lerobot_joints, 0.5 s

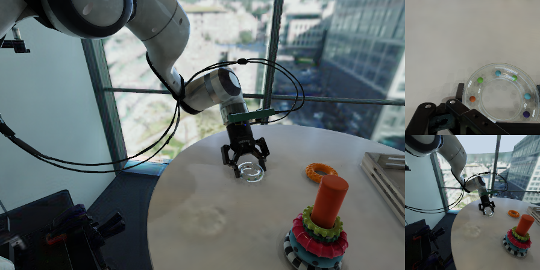R joints 3 53 1 -81 -41 109 -43, 649 -99 12, -22 -64 -74, -95 33 0, 84. Camera 204 -434 436, 54 70 -47, 79 -62 -1
{"j1.pos": 3.3, "j2.pos": 53.3, "j3.pos": 1.5, "j4.pos": -80.6, "j5.pos": -41.5, "j6.pos": 108.6, "j7.pos": -42.8, "grip.pos": 95}

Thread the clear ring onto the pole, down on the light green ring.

{"j1.pos": 2.0, "j2.pos": 46.7, "j3.pos": 2.0, "j4.pos": -81.8, "j5.pos": -39.3, "j6.pos": 103.2, "j7.pos": -44.9, "grip.pos": 49}
